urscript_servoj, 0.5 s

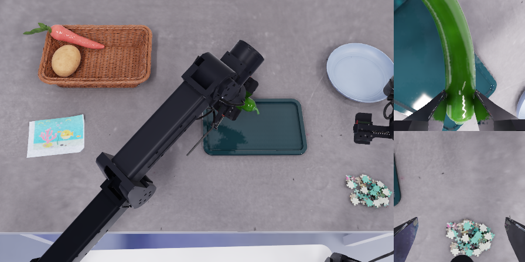R joints -22 78 75 -65 1 -13, 282 -416 179, 31 -15 -94, -17 -98 10, 88. L joints -45 161 178 -80 1 -97, 408 -132 114, 29 -35 -89, 70 -55 45, 26. Camera -4 -3 848, 41 -2 -91, -3 -100 1
servoj([-0.3803, 1.3694, 1.3013, -1.1293, 0.0094, -0.2273]) # right
rq_move(0) # right
servoj([-0.7869, 2.8020, 3.1088, -1.3972, 0.0112, -1.6930]) # left
rq_move(178) # left

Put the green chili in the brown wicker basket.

servoj([-0.6991, 2.7129, 2.9793, -1.3164, 0.0069, -1.4082]) # left
rq_move(207) # left
